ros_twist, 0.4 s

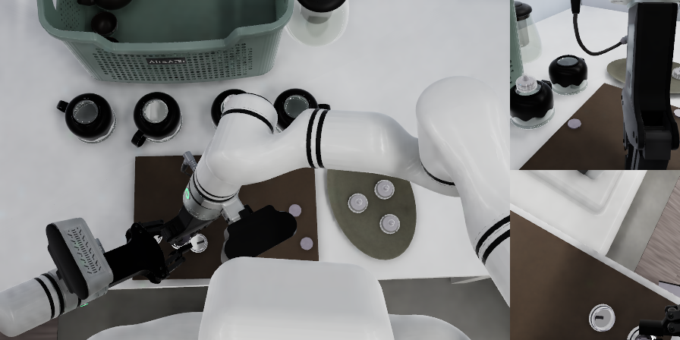R 211 120 86, -17 30 -94, -46 82 34, 19. L 204 131 77, 39 -72 -57, -88 -48 0, 24. Camera 71 21 1014, 24 -1 -97, -4 -100 0

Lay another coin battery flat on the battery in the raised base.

right_twist: {linear: {x: -0.008, y: 0.013, z: -0.001}, angular: {x: 0.00, y: 0.00, z: 0.00}}
right_gripper: {position: 0.012}
left_twist: {linear: {x: -0.001, y: 0.000, z: 0.000}, angular: {x: 0.00, y: 0.00, z: 0.00}}
left_gripper: {position: 0.017}
